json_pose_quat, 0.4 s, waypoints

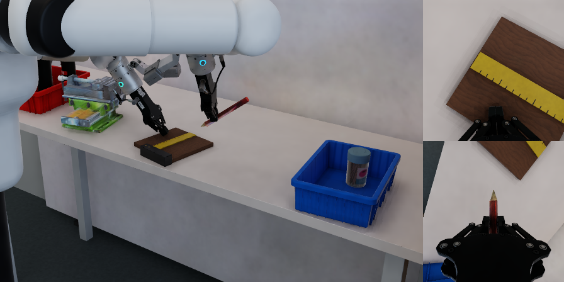R 530 -135 131, 38 3 -92, 81 47 35, 11. L 582 62 22, 24 -50 -83, -90 -43 -1, 0. Camera -476 -856 609, 74 54 -40, 59 -81 0
{"right": {"position": [0.530, -0.135, 0.131], "rotation": [0.160, 0.502, 0.842, 0.112], "gripper": 0.011}, "left": {"position": [0.582, 0.062, 0.022], "rotation": [0.152, 0.808, -0.513, 0.246], "gripper": 0.000}}

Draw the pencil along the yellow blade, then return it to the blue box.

{"right": {"position": [0.513, -0.028, 0.095], "rotation": [0.251, 0.358, 0.885, 0.161], "gripper": 0.000}, "left": {"position": [0.577, 0.066, 0.012], "rotation": [0.149, 0.812, -0.513, 0.235]}}
